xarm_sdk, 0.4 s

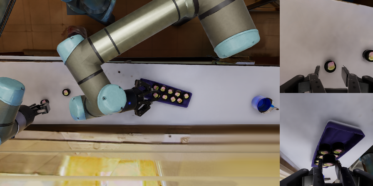R -431 -44 59, -1 -77 -64, 100 -1 0, 28. L -478 410 48, 1 -1 -100, 18 -98 1, 48. Camera -253 1 848, -21 1 -98, 0 -100 -1
right.set_servo_cartesian([-431.3, -44.1, 59.2, -180.0, 50.1, 89.4])
right.set_gripper_position(275)
left.set_servo_cartesian([-477.8, 409.9, 48.0, 179.5, -0.2, 10.2])
left.set_gripper_position(465)

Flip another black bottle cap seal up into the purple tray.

right.set_servo_cartesian([-430.6, -23.1, 55.0, -180.0, 50.1, 89.4])
right.set_gripper_position(3)
left.set_servo_cartesian([-477.7, 410.0, 44.2, 179.6, -0.1, 10.2])
left.set_gripper_position(469)
